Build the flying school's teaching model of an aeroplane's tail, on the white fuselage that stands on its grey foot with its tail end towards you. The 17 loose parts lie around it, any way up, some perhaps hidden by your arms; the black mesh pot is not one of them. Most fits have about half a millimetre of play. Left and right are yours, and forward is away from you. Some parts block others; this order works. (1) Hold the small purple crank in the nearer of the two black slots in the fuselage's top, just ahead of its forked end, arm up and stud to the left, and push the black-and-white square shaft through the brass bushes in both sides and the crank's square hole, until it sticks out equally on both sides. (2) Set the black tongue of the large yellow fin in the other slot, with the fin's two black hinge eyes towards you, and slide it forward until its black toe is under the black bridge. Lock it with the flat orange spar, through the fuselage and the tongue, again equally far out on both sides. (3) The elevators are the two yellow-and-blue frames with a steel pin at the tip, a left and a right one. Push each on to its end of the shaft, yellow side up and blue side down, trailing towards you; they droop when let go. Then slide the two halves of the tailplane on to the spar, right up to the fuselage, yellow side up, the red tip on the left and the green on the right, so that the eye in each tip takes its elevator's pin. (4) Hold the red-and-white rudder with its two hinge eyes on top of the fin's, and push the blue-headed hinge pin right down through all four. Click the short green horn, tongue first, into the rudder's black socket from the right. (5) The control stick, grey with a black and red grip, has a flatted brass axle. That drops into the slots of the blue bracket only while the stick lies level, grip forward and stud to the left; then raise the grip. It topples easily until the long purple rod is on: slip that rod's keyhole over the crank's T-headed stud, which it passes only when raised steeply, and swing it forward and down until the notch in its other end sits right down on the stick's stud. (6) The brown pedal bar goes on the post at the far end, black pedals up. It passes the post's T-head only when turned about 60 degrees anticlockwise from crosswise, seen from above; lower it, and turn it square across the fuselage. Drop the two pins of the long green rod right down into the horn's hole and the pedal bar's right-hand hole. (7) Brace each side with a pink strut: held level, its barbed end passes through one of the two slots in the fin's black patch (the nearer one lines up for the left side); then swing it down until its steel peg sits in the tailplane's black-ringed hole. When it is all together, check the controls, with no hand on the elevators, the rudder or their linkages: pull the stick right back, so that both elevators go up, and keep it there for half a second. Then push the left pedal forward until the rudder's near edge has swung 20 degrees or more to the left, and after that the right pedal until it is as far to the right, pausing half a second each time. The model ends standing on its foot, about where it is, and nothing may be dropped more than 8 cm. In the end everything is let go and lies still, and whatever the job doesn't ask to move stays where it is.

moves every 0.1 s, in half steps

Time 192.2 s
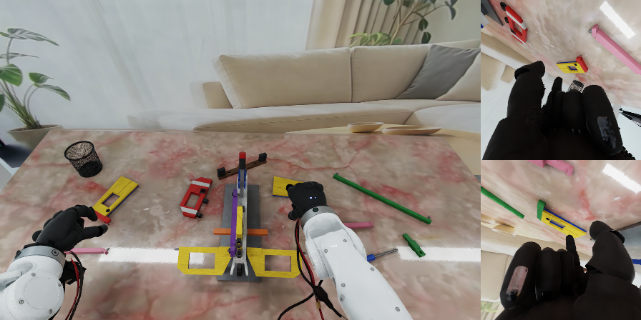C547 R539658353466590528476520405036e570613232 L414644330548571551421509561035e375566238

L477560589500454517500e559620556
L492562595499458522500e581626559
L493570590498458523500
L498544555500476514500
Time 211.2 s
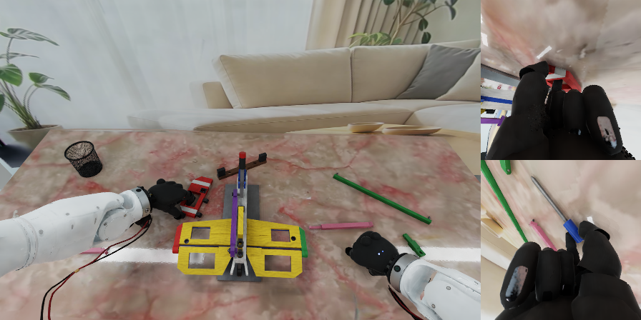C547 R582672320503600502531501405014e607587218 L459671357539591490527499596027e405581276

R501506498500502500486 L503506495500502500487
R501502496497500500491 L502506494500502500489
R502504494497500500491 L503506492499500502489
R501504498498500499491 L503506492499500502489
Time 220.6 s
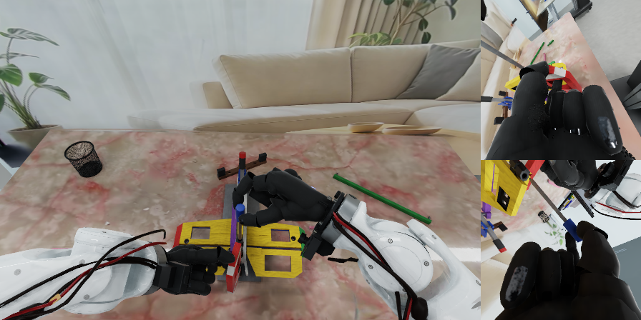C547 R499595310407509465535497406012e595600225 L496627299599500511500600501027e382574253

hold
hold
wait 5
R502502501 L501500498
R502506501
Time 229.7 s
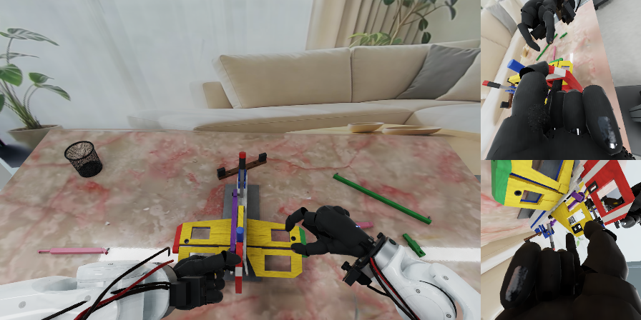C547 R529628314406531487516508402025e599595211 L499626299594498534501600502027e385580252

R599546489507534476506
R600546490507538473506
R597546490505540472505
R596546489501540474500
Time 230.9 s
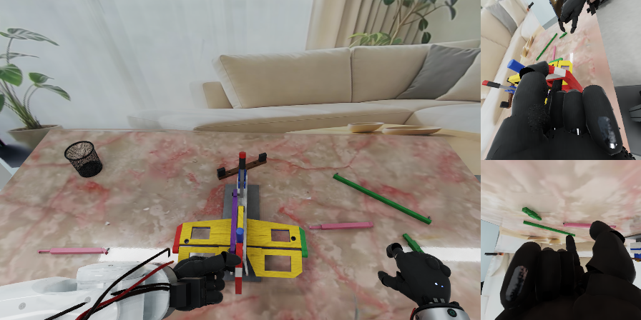C547 R589655310462577552443525422036e587593189 L498626299594498534501600502027e385580252

R595548494496540478500
R594548495494538481500
R556528498495522489500
R516510502498506499500
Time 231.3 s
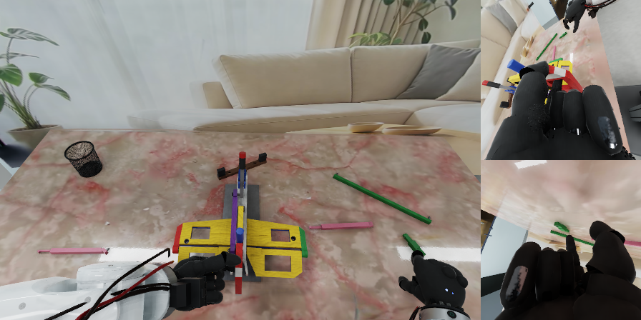C547 R604662309482581555432530434036e583598192 L498626299594498534501600502027e385580252

hold
hold
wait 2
R520502514494512505500
R537502531489524512500
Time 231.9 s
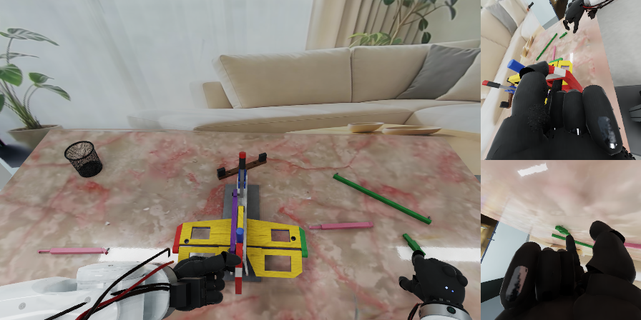C547 R606664310482583553427525436037e583599194 L498626299594498534501600502027e385580252

R545494544490530515500
R547494545490530515500
R545494544490530515495
R547494545488530514495
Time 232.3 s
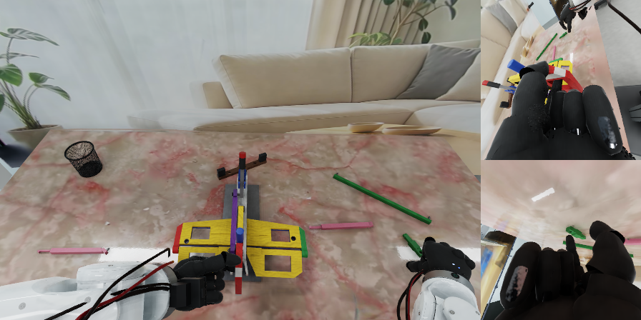C547 R615664317484586548412510453036e584604204 L498626299594498534501600502027e385580252

R544500545488528514500
R539506545491524513500
R521516532494516508500
R509524521499508502500
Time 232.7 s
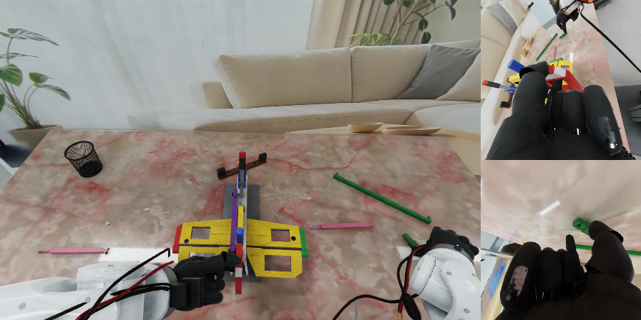C547 R621666324484588545406501466035e584607216 L498626299594498534501600502027e385580252

R499534512
R497534508
R497522505500500500489
R499510502499500502489
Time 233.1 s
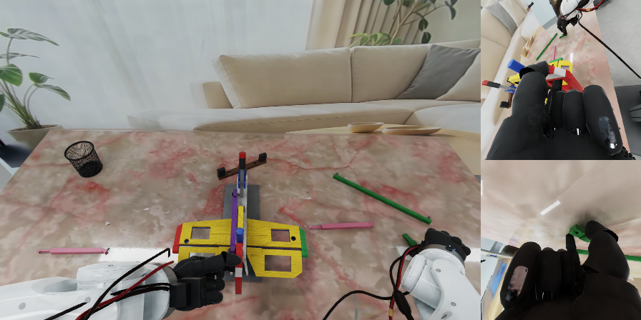C547 R622671326485587546406502467026e582608219 L498626299594498534501600502027e385580252

R497510498499500502489
R496512495499500502493
R496510495499500502483
R496510495497500500485
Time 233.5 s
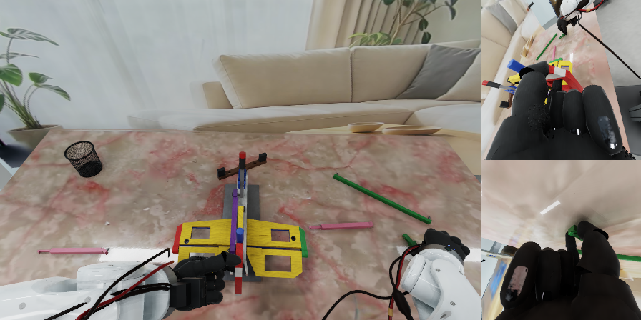C547 R622671327485587546406502466013e582608219 L498626299594498534501600502027e385580252

R496510495497500500490
R496510495497500500490
R497508493498500503490
R497478493
R497448493
R502454501
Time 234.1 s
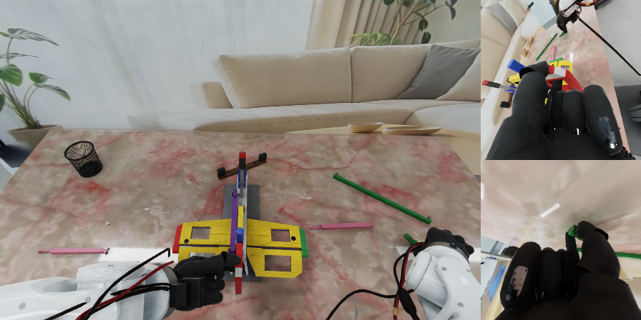C547 R621667326483588545406499466013e584607218 L498626299594498534501600502027e385580252

R504476505
R501496498
R502496501
R502494501
R502494501
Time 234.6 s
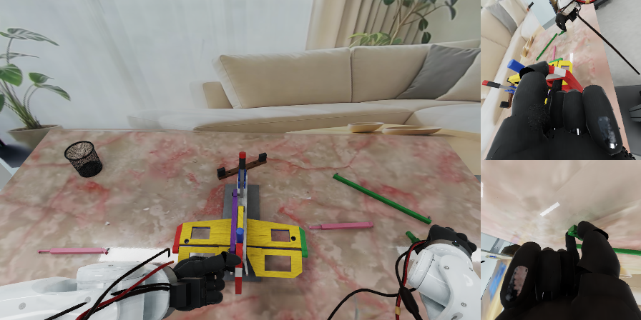C547 R621665326483588545406499466013e585607217 L498626299594498534501600502027e385580252

R502496501
hold
hold
R474492492500490500490
R444484485500480500490
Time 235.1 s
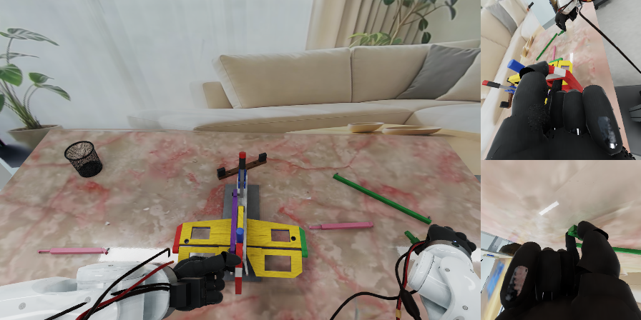C547 R618664325482588545407500462013e585606215 L498626299594498534501600502027e385580252

R429482479499476502490
R453492487499484502490
R453492487500484500490
R440486485500480500490
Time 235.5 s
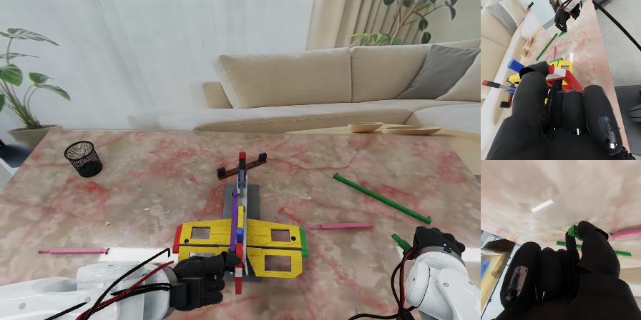C547 R607661322476588542413500451013e586604209 L498626299594498534501600502027e385580252

R425484481499476502490
R453490487499486502490
R453490487499484502490
R439486482499480502490
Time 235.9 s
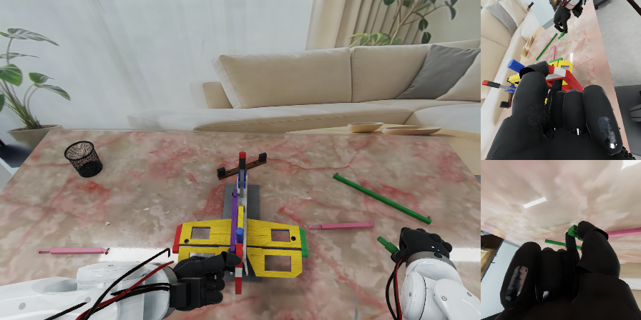C547 R597658319471588538420499440013e587601204 L498626299594498534501600502027e385580252

R426484480499476502490
R452492485499484502490
R453492487499484502490
R441486483499480502490
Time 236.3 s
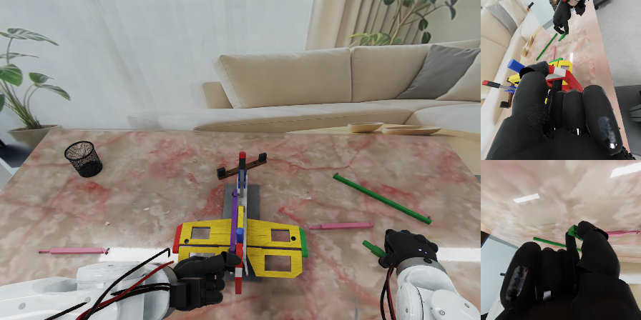C547 R586655316465587534428498431013e589598200 L498626299594498534501600502027e385580252

R426482480499476504490
R452490485499484502490
R453492487499486502490
R440488485499480502490
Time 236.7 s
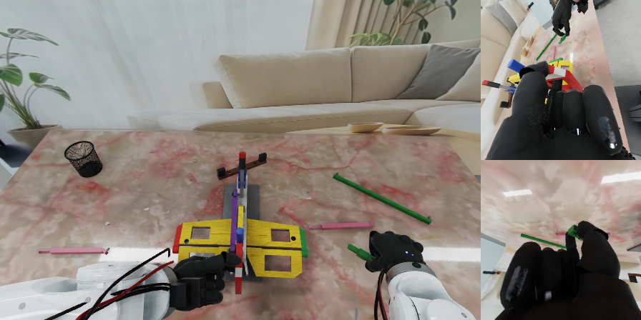C547 R575652313461587529437497422013e591596197 L498626299594498534501600502027e385580252

R426484480498476503490
R453490484499484502490
R452488485500484503490
R439486482499480502490
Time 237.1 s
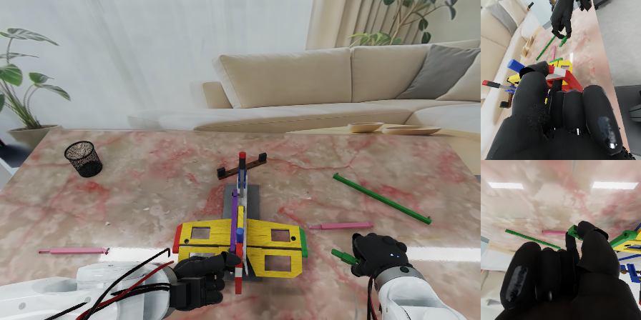C547 R564649310456587523448496415013e592594196 L498626299594498534501600502027e385580252

R428482481499476502490
R453490487499484502490
R453490487500486503490
R439486482499480502490
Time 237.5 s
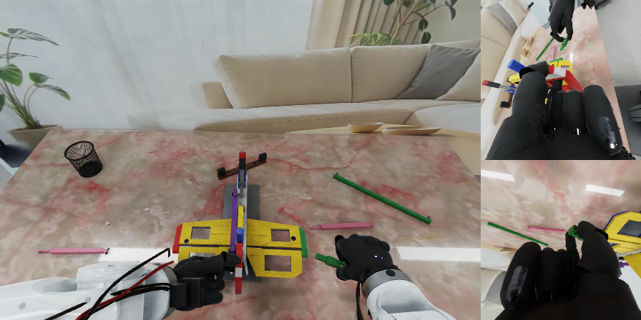C547 R554647307453587517459496409013e594593196 L498626299594498534501600502027e385580252

R425482479498476503490
R452488488500484503490
R454486489500484503490
R440484485499480502490
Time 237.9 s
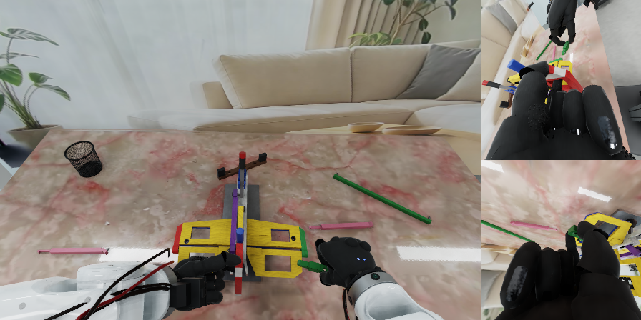C547 R543644304450586510471495404013e595592198 L498626299594498534501600502027e385580252

R431480483500478503490
R452486488502486501490
R463490491500488500490
R463490491499488502490
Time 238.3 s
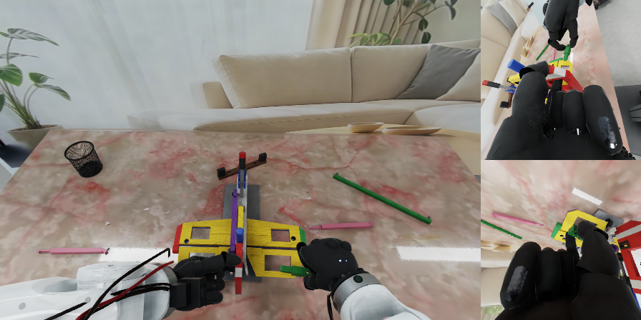C547 R533642302449586505481495402013e595593199 L498626299594498534501600502027e385580252

R464488492500488503490
R470492494500490503490
R476494496500492500490
R481494496500494500490
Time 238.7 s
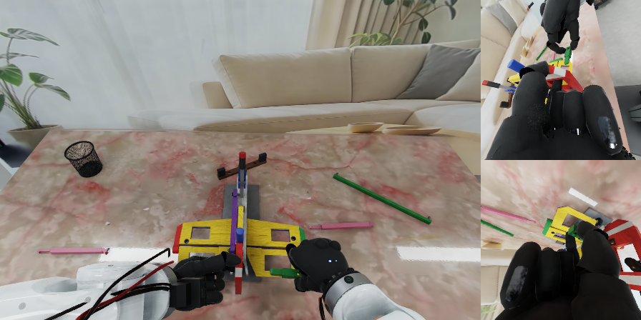C547 R528640300448586502487494401013e595594201 L498626299594498534501600502027e385580252

R481494496500494500490
R481494496500494500490
R481494496500494503490
R482494497500494503490
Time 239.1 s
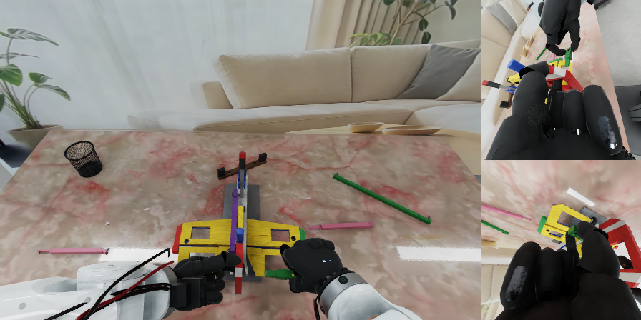C547 R525640300448586500490494401013e595594202 L498626299594498534501600502027e385580252

R490496498
R493496500
R496498499
R496500499
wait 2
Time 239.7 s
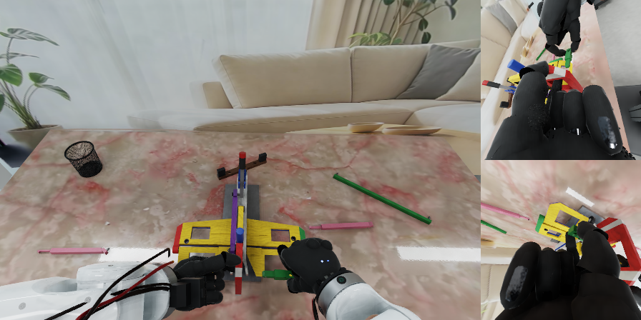C547 R524639299448585500492494401013e595595202 L498626299594498534501600502027e385580252

hold
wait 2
R490512510502500497490
R483522520503502495490
R488518514
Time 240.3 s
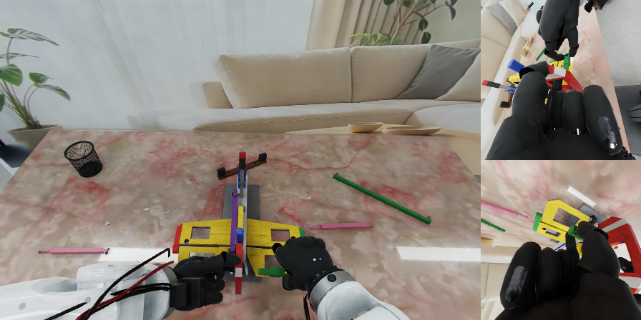C547 R522641302449586501491496400013e592598204 L498626299594498534501600502027e385580252

R489514512501502498490
R488516514503502495490
R488518514
R493512507
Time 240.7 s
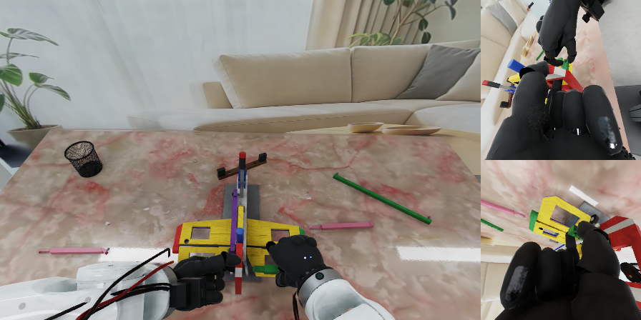C547 R520644304451587503490498400013e589601206 L498626299594498534501600502026e385580252

R494506505
R490506503501500498490
R489508505
R488506504
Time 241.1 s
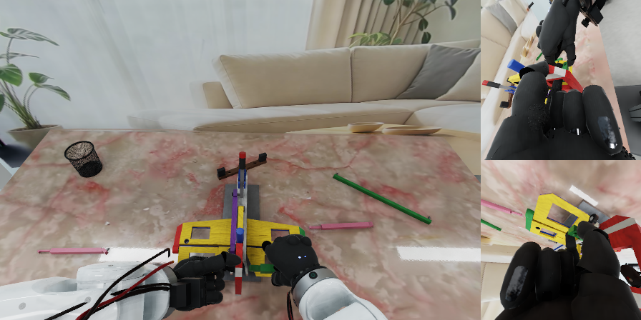C547 R518645305451587503491499400013e588602207 L498626299594498534501600502026e385580252

R488502504
R492502501
hold
hold
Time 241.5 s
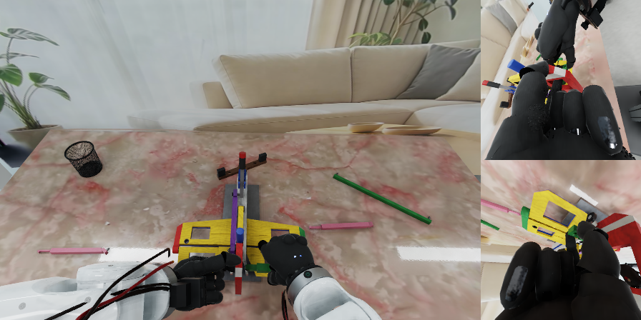C547 R516645305451587503491499400013e586603207 L498626299594498534501600502026e385580252

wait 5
R496500499
R493500500
R493500500
R493500500
